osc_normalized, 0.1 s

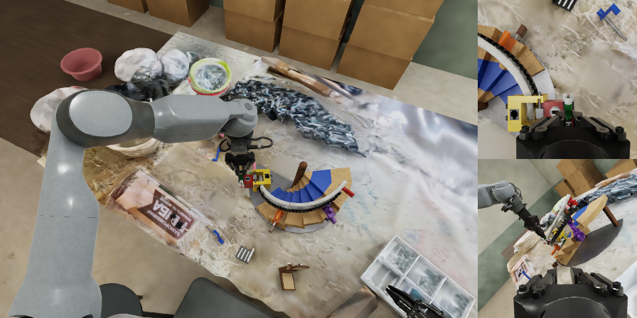R 389 -343 168, 38 89 -24, 65 -44 -62, 23. L 550 153 102, -7 -9 -99, -45 89 -5, 11. Camera 135 -39 949, 47 23 -85, 44 -90 0

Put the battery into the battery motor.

[0.000, 0.000, 0.000, 0.000, 0.000, 0.000, 0.47, 0.007, 0.003, -0.006, 0.000, 0.000, 0.000, 1.00]
